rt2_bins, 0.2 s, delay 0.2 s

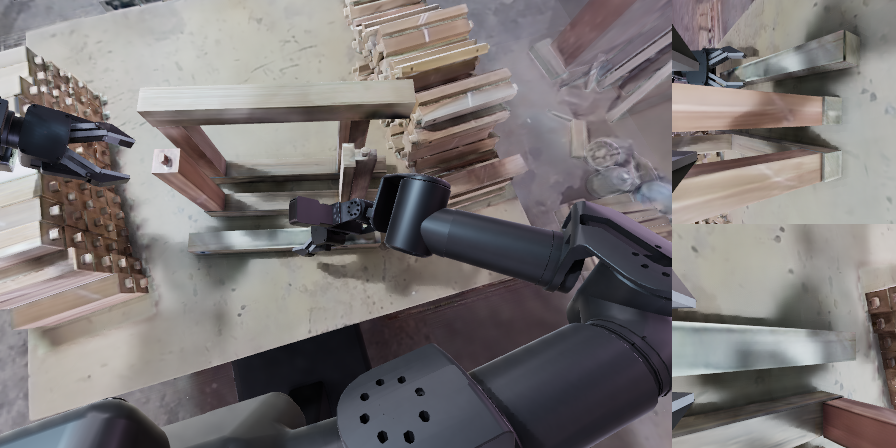R 309 -165 69, 16 68 -72, 97 -23 0, 62. L 469 79 266, -16 -69 -71, 97 -23 0, 60. Camera 149 -201 725, 24 -8 -97, -27 -96 1

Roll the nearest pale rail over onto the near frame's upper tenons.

0 130 134 123 128 128 128 108 128 128 128 128 128 128 110
